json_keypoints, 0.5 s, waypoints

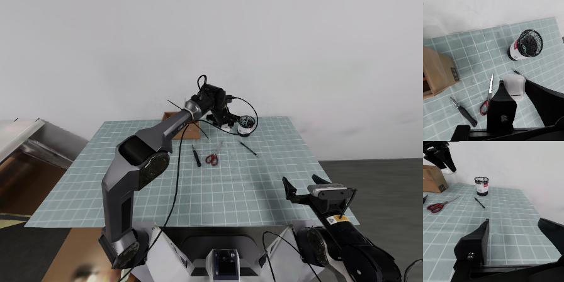R 175 -287 125, 93 1 -37, 5 -100 8, 100. L 428 -34 153, 31 -28 -91, -30 -94 18, 43. Camera 19 30 564, 61 1 -79, 0 -100 -2
{"right": {"points": [63.6, -288.6, 170.1, 172.1, -227.5, 120.5, 177.6, -346.7, 130.0]}, "left": {"points": [390.8, -0.7, 261.6, 418.9, -63.8, 158.5, 437.9, -4.6, 146.8]}}

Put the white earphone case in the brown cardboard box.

{"right": {"points": [63.6, -288.7, 170.2, 172.2, -227.5, 120.6, 177.7, -346.8, 130.2]}, "left": {"points": [443.3, 147.1, 295.6, 482.9, 97.8, 193.1, 486.7, 116.6, 187.5]}}
